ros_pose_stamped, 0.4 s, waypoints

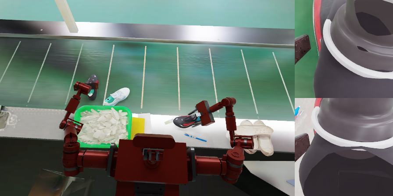R 362 -302 45, -11 51 -85, 97 24 1, 94. L 611 511 17, 45 1 -89, 15 -99 6, 94. Camera -109 26 1298, 46 1 -89, 5 -100 1
right_pose: {position: {x: 0.3624, y: -0.3021, z: 0.0454}, orientation: {x: -0.592, y: -0.758, z: -0.173, w: 0.211}}
right_gripper: {position: 0.0939}
left_pose: {position: {x: 0.6110, y: 0.5108, z: 0.0168}, orientation: {x: 0.970, y: 0.083, z: 0.230, w: 0.013}}
left_gripper: {position: 0.0940}

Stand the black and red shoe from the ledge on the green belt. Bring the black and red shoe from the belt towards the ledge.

right_pose: {position: {x: 0.3626, y: -0.3016, z: 0.0454}, orientation: {x: -0.589, y: -0.760, z: -0.173, w: 0.212}}
right_gripper: {position: 0.0535}
left_pose: {position: {x: 0.6112, y: 0.5104, z: 0.0167}, orientation: {x: 0.971, y: 0.082, z: 0.226, w: 0.012}}
left_gripper: {position: 0.0537}
